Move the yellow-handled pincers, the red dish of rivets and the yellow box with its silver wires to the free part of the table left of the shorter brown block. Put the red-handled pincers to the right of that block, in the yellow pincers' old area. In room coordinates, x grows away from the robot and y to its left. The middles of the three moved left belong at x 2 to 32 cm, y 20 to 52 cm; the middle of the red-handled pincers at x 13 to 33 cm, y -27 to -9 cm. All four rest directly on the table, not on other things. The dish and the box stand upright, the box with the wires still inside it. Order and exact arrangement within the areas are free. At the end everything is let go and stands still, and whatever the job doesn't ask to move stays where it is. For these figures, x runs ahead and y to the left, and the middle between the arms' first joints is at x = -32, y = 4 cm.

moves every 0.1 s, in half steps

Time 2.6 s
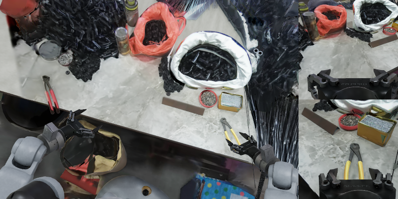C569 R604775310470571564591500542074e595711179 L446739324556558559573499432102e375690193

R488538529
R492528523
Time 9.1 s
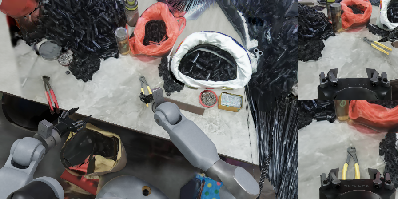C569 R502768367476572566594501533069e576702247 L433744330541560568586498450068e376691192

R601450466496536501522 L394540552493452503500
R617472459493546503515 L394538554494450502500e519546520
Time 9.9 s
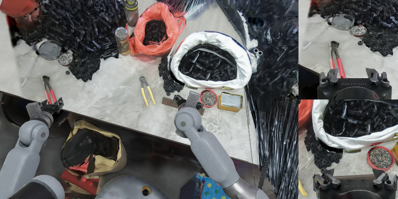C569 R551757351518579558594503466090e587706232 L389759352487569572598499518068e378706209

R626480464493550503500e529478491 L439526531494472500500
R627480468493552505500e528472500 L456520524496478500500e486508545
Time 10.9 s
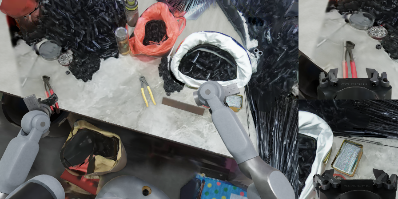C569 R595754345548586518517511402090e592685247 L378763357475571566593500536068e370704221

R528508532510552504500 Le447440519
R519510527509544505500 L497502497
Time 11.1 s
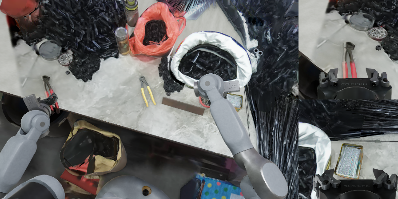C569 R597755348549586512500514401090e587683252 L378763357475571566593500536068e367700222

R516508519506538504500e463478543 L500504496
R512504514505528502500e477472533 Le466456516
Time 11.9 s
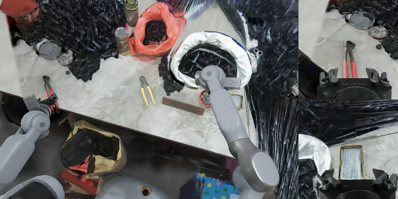C569 R599757351549587506481517403090e582680258 L378763357475571566593500536068e362694224

R501496504
hold
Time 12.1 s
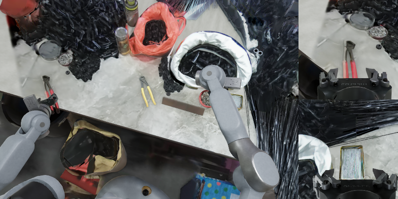C569 R599757351549587506481517403090e582680258 L378763357475571566593500536068e362694224

hold
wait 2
R509516501 L493518514502496499500
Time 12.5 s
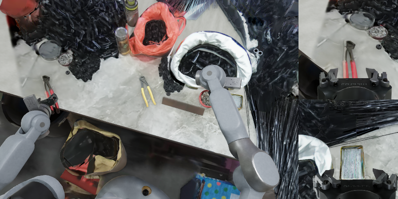C569 R600757351549587506481518403090e582680258 L377764357474571566593500536068e362694225

R520532503500502500500 L485534528502492499500
R529552497 L479548539500494500500
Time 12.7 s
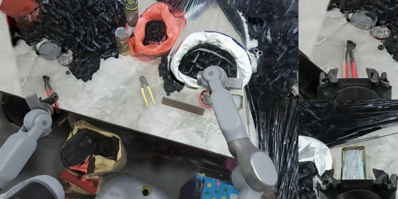C569 R602760352549587507481518404090e581681258 L376768361473571565592499539068e362696228

R532560498 L475554545e499512552
R528558495 L473554541e500510548
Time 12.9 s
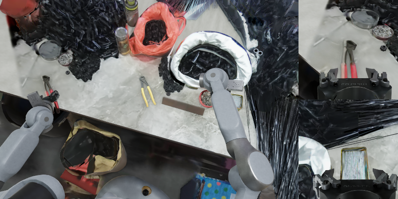C569 R605764353549587507481518404090e579683259 L375772364473571566592499539068e362697232

R524552497 L475552538
R518538497e485500510 L480540530
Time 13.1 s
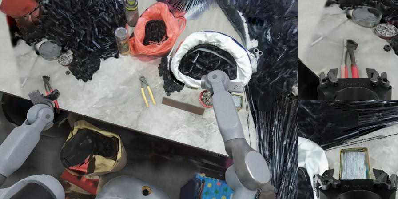C569 R607769353549587506481518404090e578685259 L373777368473571565592499539068e363698236

R513530495e489496509 L483528522
R514510498499500496460 L492514512501498502460
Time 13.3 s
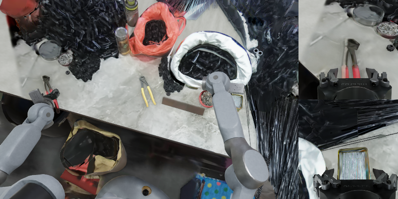C569 R609773352549587506480518404085e577684260 L371780370472571565592500539063e363699239

R504504499499500498460 L496504506501498502460
R500500500500500500460 L499500503500498500460
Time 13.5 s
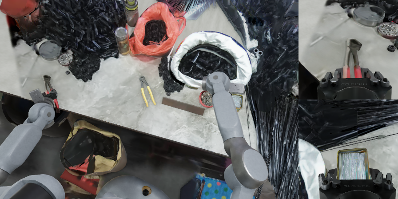C569 R609773352549587505480517404075e576684260 L371780371471570565592500540044e363700239

R500500500500500500460 L500500500500500500460
R500500500500500500460 L500500500500500500460
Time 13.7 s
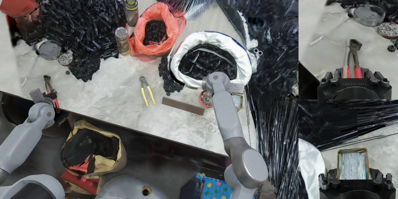C569 R609773352549587505480517404075e576684260 L371780371471571565592500540044e363700239

R500500500500500500460 L500500500500500500460
R500482500 L500482500
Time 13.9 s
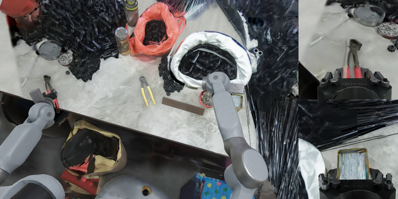C569 R609773352549587505480517404075e577684260 L371780370471571565592500540044e363699239

R500464500 L500464500
R503448503 L500446504
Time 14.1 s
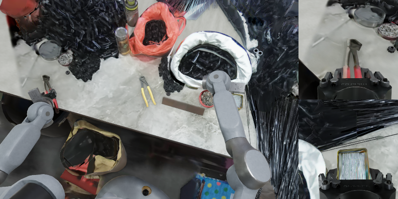C569 R608769352548587505479517404075e578683259 L371777370471571564592501540044e363699238

R504442505 L501440508
R504454505 L503452507
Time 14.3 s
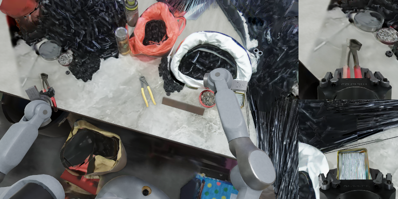C569 R608764352548587505480517404075e580680259 L371772370471571564592500540044e362697238

R504464505 L502464506
R504482500 L501480504e491484504
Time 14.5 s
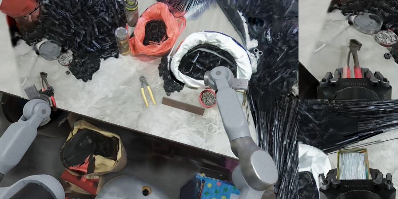C569 R608762352548587505480517404075e581679259 L371770370472571564592500540044e362697238

R504490500 L500488504e491486506
R504496500e503488503 L500492504
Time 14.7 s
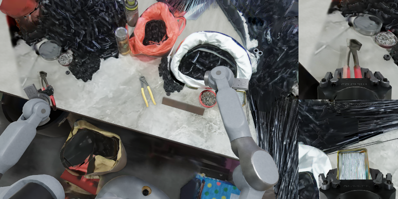C569 R608762352548587505480517404075e581679259 L371769371471571565592500540044e361695238

R504496500e501488504
R510492503 L501496502
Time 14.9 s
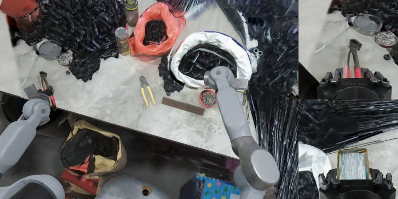C569 R608761352549587505480517404075e582678259 L371769370471571565592500540044e361695238

R507494501 L501496502
L501496502
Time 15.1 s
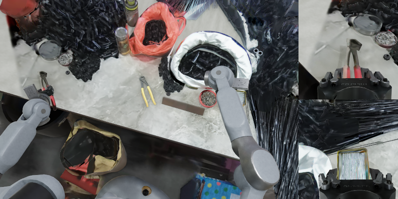C569 R609761352549587505480517404075e582678259 L371769370472571565592500540044e361695238

L501496502
hold
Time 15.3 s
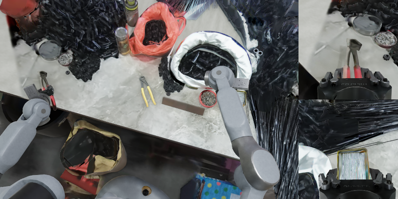C569 R609761352549587505480517404075e582678259 L371769371472571565592500540044e361695238

hold
hold
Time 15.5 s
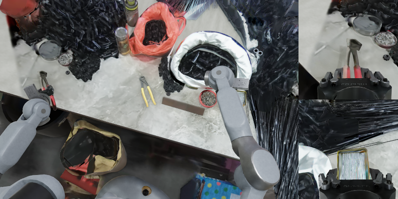C569 R609761352549587505480517404075e582678259 L371769371472571565592500540044e361695238

hold
R476496495500488500490
R451494490500476500490
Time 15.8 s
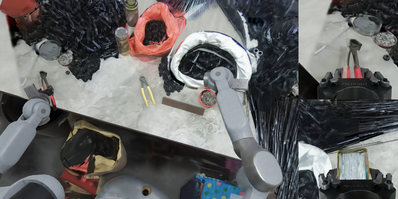C569 R607760351549587508485518403075e585678257 L371769371471571565592500540044e361695238

R412492484500460500490
R386492479498450501490
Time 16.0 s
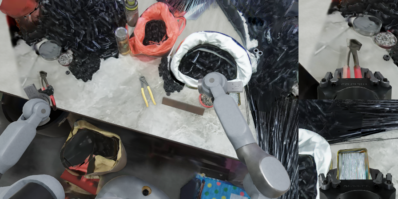C569 R601759350548587513494518402075e588678254 L371769371471571565592500540044e361695238

R369490475498444501490
R367488474500442500490e534482473
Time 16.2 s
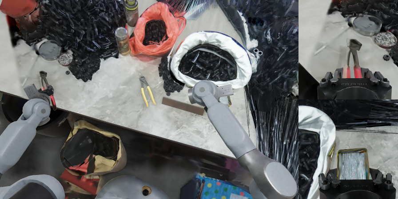C569 R585758347543587524518517403075e593677250 L371769371471571565592500540044e361695238

R367490474500442500490e529478480
R372486476500442500490
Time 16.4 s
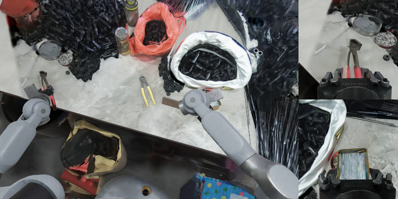C569 R575757345539587530533517407075e595675248 L371769371471571565592500540044e361695238

R373488480500442500490
R376490481500442500490
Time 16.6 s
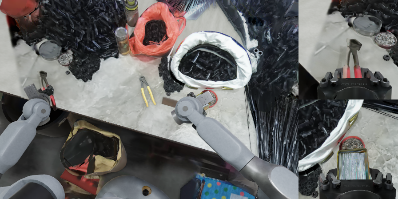C569 R559756343530587539556517419075e596674247 L371769371471571565592500540044e361695238

R377494485500442500490
R381494488501444502490
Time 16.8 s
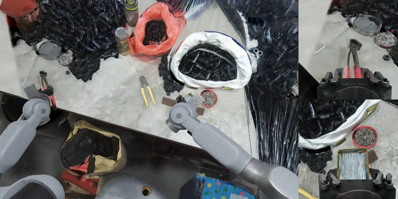C569 R547756342522587544572517432075e597673247 L371769371471571565592500540044e361695238

R382498492501444502490
R380500497500444500490
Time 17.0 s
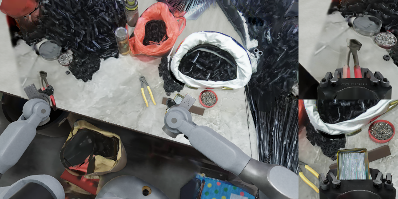C569 R535756341512587548584517448075e596673248 L371769371471571565592500540044e361695238

R383504500500444500490
R385506503500444500490
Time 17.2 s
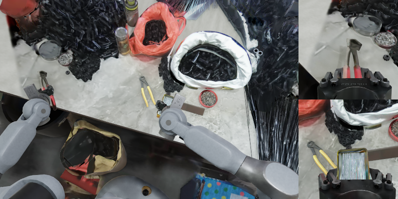C569 R523756341502587549593517467075e594672251 L371769371471571565592500540044e361695238

R393510507500446500490e472516522
R392510511502446499490e468522522
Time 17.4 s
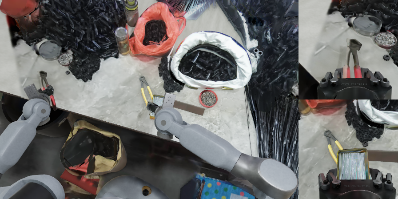C569 R513757342492587549598516487075e591673253 L371769371471571565592500540044e361695238

R392514511501446502490
R390514510499446503490
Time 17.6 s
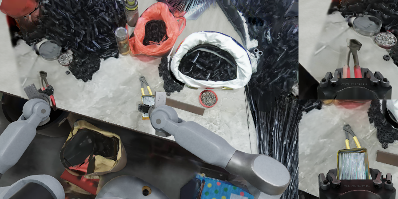C569 R501758342481587546598517507075e587674256 L371769371471571565592500540044e361695238

R403518511500450500490
R408522513500452500490
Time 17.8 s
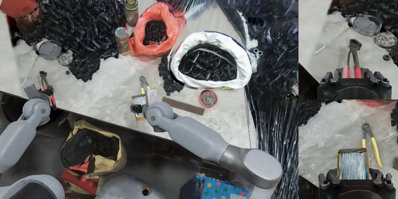C569 R491760343473587542595518525075e583673260 L371769371471571565592500540044e361695238

R441542509499470498490
R473560507499488498490
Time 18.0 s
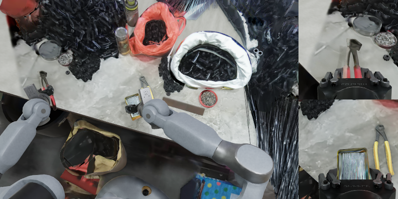C569 R486763344470587540593517534075e579673263 L371769371471571565592500540044e361695238

R491558499e478506511
R493544499e485500510
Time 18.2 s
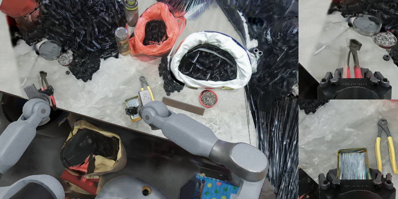C569 R485770344469587538592517535075e577675264 L371769371471571565592500540044e361695238

R497518503500498500516
R499506503500500500516
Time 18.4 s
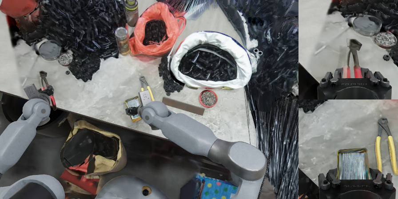C569 R485772345469587539592517535081e576674264 L371769371471571565592500540044e361695238

R496500500500500500514
R495502498500500500505
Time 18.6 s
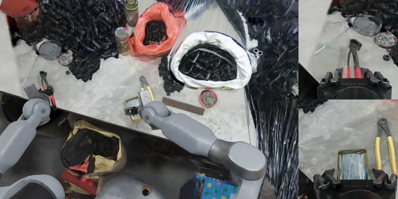C569 R486772345470587539592517535089e576674264 L371769371471571565592500540044e361695238

R495502498
R497502497
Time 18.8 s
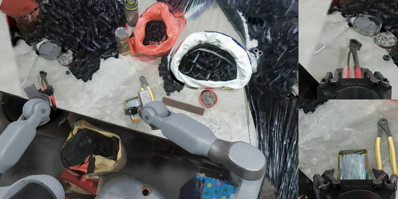C569 R485772345470587539592517535090e576674264 L371769371471571565592500540044e361695238

R497502497
R497502497
hold
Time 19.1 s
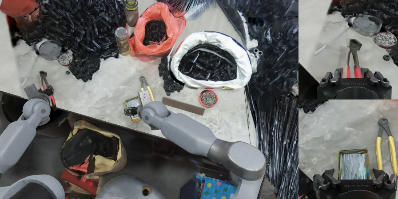C569 R485772345470587539592517535090e576674264 L371768371471571565592500540044e361695238

hold
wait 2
R504476494 L526496494500506500490
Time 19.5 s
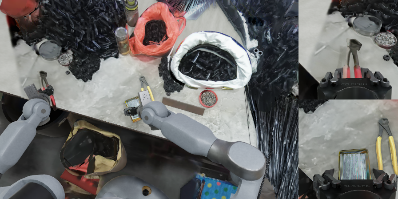C569 R485771344469587538592517535090e576674264 L372768371472570565592500540044e361695238

R510452487 L554492489500514500490
R521428483503500501512 L595490479499524498490
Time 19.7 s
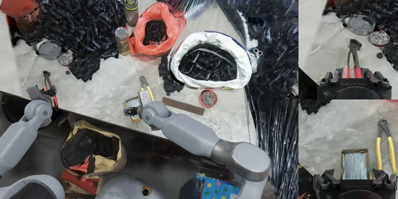C569 R486766342469587539592517535092e579671263 L378767369475570567594500534044e360694237

R529418475502502499512 L620490471499528498490
R556438452506506498508e569452461 L634486469499532498490
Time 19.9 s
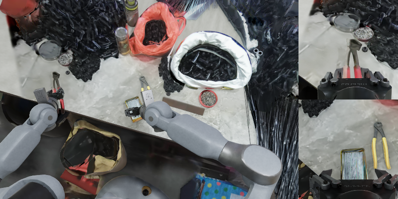C569 R490758340470587540593516533100e585667260 L390766367482570569597500524044e359693237

R576458432512510497500e585464438 L638484468500534500490e484474515
R595482410509512496500 L638482468500534500490e484474526
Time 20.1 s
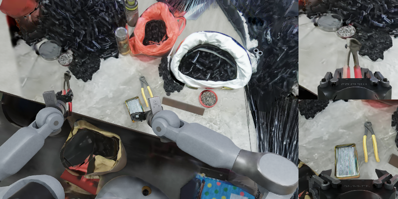C569 R499755333473585545595514530101e593664254 L404764364491570571599500513044e358690239

R591484405510512498500 L639484465497532499490
R594484406512514497500 L637484464499532498490
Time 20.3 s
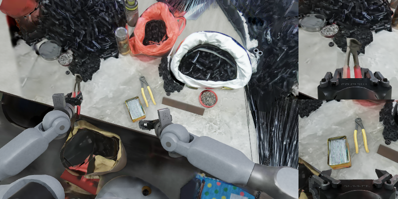C569 R508753324477583551596512525101e602663244 L417762360498571571600501502044e357689242

R593486404511514496500 L638482468501534497490
R591486405509514496500e567512373 L637484466499534498490
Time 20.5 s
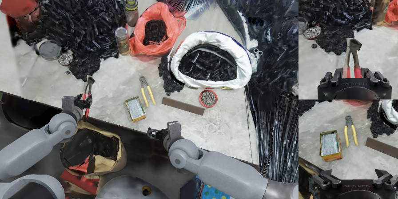C569 R516752317480582554597509522101e608662236 L427761358505570571600500493044e357689244

R592486407510514498500e561516359 L636484469500532500490e502494570
R591488405511514500500 L635486467500532500490e508498579
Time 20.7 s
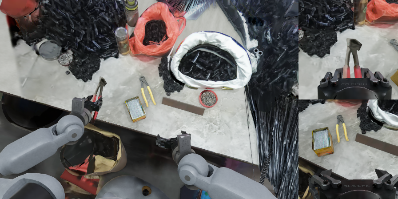C569 R528749307485578560598507516101e615664218 L444759354515570570598501478044e358688253

R591488405510514498500 L637488466499534498490
R591490405510516498500 L637492466499534498490
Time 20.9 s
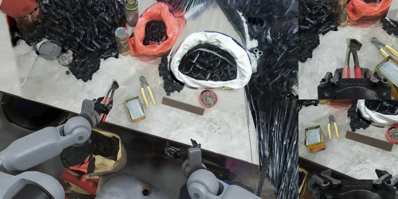C569 R538748298489575565599505511101e619662202 L458758351523570567594501467044e360690260

R591490405510516498500e509490319 L635494467500532500490
R592492402508516499500e489484308 L635496467500532500490e546542566
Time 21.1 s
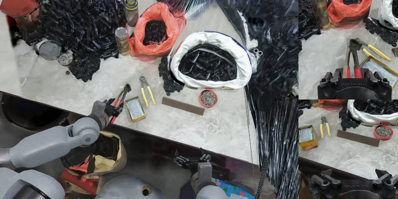C569 R547746289493572569600503506101e619661184 L472757348531570564590501456044e364695266

R595490405508518499500 L637498466499532498490e553540567
R596488407510518498500 L632502468498532501490
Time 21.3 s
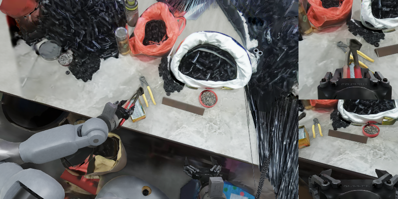C569 R557744281498569572600502501101e616657165 L485757344538570560584501446044e370700272

R595490405510516498500 L633504466497532499490
R597492405507518497500 L634506468499532498490e572544555
